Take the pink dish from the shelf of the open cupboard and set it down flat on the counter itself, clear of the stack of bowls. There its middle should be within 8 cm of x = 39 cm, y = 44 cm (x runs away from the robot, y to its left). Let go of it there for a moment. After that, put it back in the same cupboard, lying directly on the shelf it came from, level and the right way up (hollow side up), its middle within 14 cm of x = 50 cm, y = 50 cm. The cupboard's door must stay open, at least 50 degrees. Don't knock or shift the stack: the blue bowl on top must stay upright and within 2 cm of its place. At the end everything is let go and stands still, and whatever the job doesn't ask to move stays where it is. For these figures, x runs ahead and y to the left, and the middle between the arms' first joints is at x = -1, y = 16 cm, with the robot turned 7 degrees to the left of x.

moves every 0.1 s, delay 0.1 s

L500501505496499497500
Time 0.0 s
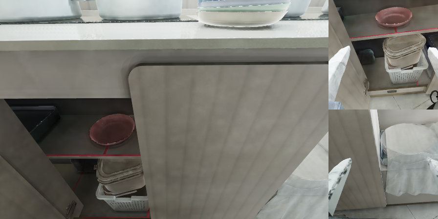C536 R595574264504508600599513495100 L428572265503508600599512496100

L499502509492499495500
L498504516488498492491
L499504520486498490491
L499504529483496489487
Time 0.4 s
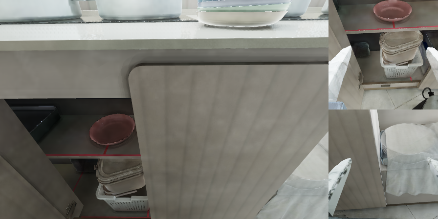C536 R595574264504508600599513495100 L428573269502519598600502497094

L500503536482496488492
L497505548483494487487
L494507557484492486491
L494512562486493487488
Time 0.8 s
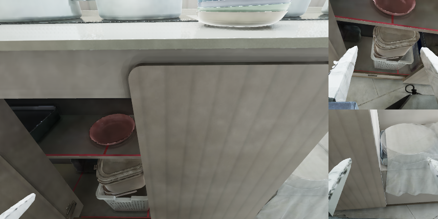C536 R595574264504508600599513495100 L428573284502537593599484505078

L494514565489493489492
L493518565492493490489
L494521565495494491492
L493526563497494492490
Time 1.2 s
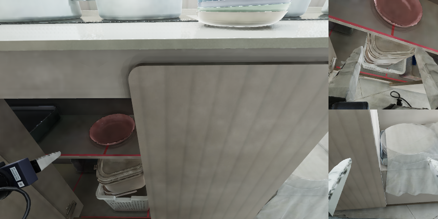C536 R595574264504508600599513495100 L426577309501547588594469516064

L492528562498494492493
L491532560500495493491
L491533559501495493494
L491537554502495493492
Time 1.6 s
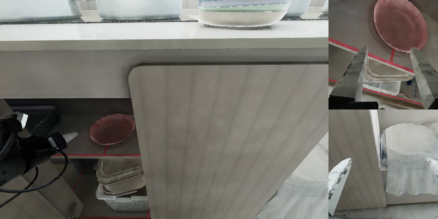C536 R595574264504508600599513495100 L423586333500547588588458522052

L492537551503496494494
L492534542503497495493
L493531534504497496500
L495523525503497497500
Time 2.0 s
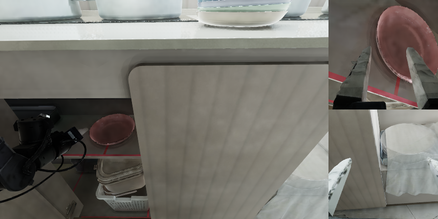C536 R595574264504508600599513495100 L420599351499542591583450524043

L496518519503498498500
L498509510
L498503504
hold
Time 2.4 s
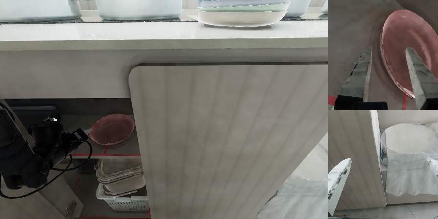C536 R595574264504508600599513495100 L420605357499540592581447524042

L499497501
L499497501
L499497501
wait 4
L500505508500500500492
L499512515500500500492
L500519520499500500488
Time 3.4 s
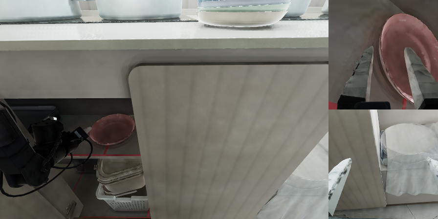C536 R595574264504508600599513495100 L419604359498538593581447523037

L501524520498500500491
L502515513499501500495
L502511510499501500493
L503510510499500500494
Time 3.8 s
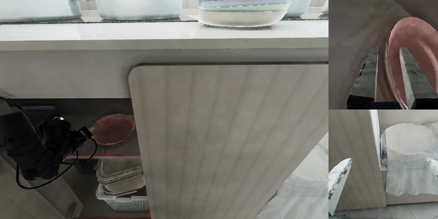C536 R595574264504508600599513495100 L418610366498538592581447524026

L502508507499500500485
L502510501499501499488
L502507499499501499484
L502505499499501500490
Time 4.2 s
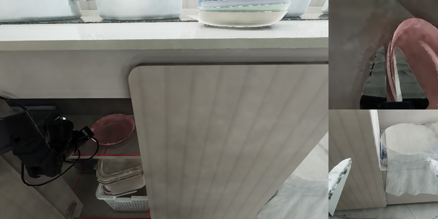C536 R595574264504508600599513495100 L418612368497539592581447525007

L502503499
L502503499
L502503500
L502499499
L502495498
L502486494
L502478491
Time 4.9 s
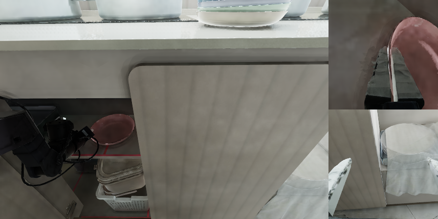C536 R595574264504508600599513495100 L418612367498540592581447525004

L501480494
L501487498
L501496499
L500499499
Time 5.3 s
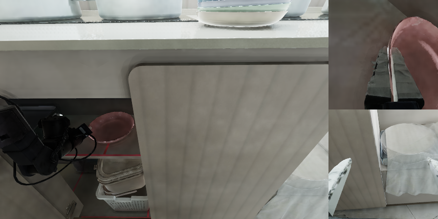C536 R595574264504508600599513495100 L419607365498540592581447525004

L500498500
L500497501
L500497501
L500498500
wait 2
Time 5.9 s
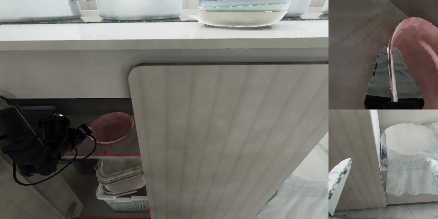C536 R595574264504508600599513495100 L419607365498540592581447525004

hold
L502494487
L503489473
L506483458500501500496
L507479450500502500496
L509475442500503500496
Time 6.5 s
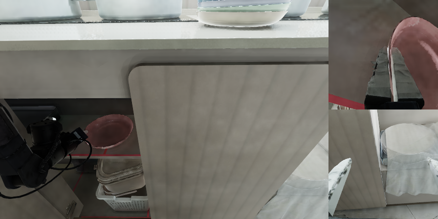C536 R595574264504508600599513495100 L420602354499540592581447524004

L509472438500503500496
L509469437500503500496
L510467438501503500496
L511464440501504500496
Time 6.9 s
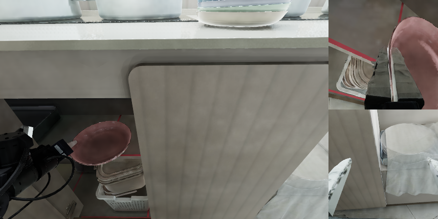C536 R595574264504508600599513495100 L424592331503540592582447520004

L511463440500504500496
L512457444502505500496
L513452447503506500496
L514447451503507500496
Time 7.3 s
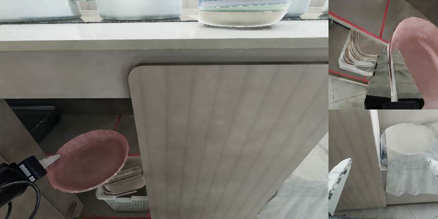C536 R595574264504508600599513495100 L429580308510542590583447516004

L515442455504507500496
L516436460505508500496
L517434464504509500496
L514431473504507501496
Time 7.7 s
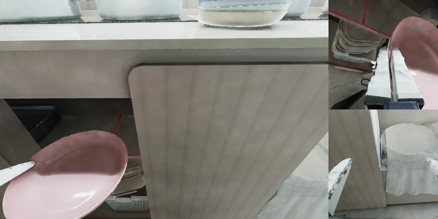C536 R595574264504508600599513495100 L435560291521542588584446506004

L512429480503506501496
L510431488502505500496
L507433494502503500496
L504438500
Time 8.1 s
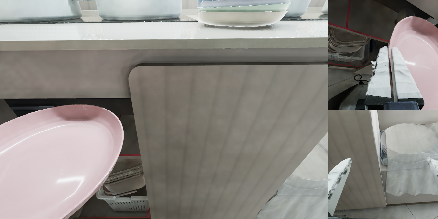C536 R595574264504508600599513495100 L440534283528539588585447497004

L503442502501502499496
L502446505
L498449508501498499496
L496453516502497500496
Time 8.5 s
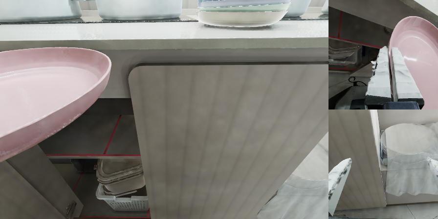C536 R595574264504508600599513495100 L441512283530537588584446494004

L496456521503498499496
L490468536501496499496
L484479548500493499496
L480492559499492499496
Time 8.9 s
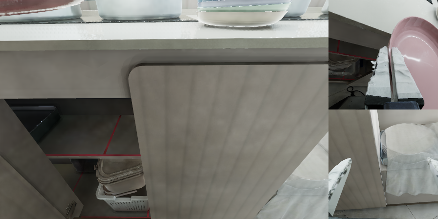C536 R595574264504508600599513495100 L438496291525533591584446496004

L480501562499492499496
L481507565498491499496
L483510566498492500496
L488514560497494500496
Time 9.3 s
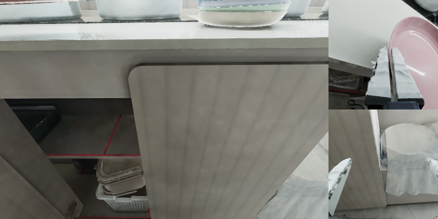C536 R595574264504508600599513495100 L430495313513533593584446507004

L491517553496494499496
L496519538496496500496
L499519527496498500496
L501517514497499500496
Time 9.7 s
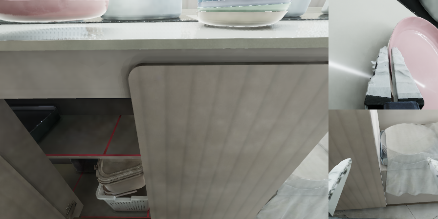C536 R595574264504508600599513495100 L426501331506537593583447516004

L501516508
L501514502
L501510500
L501506499
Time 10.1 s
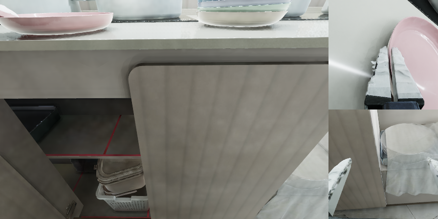C536 R595574264504508600599513495100 L426506334506538592583447517004

L501505500
L501505501
L501505501
L501505501
L501505501
L501505501
L501504501
L500503500
L500503500
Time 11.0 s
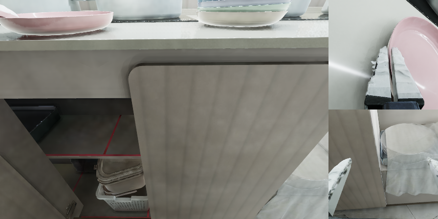C536 R595574264504508600599513495100 L427506333506537593583446516004

L500503500
L500503500
L500502500
L500502500
L500502501
L500502501
L500502501
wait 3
L500500500499500500514
L500499500499500500511
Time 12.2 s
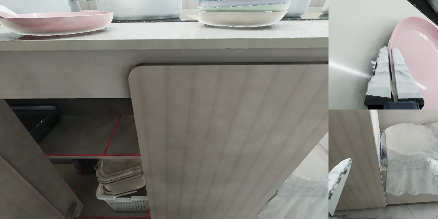C536 R595574264504508600599513495100 L427506333506538592583447517006

L501495499500500499519
L501488497503500499511
L501485490503500499515
L500482485503500499510
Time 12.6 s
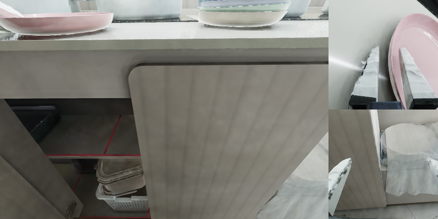C536 R595574264504508600599513495100 L427507333506541591583448518026

L500481480503499499508
L501479478504499499500
L501479481505499499500
L500479485506500499500
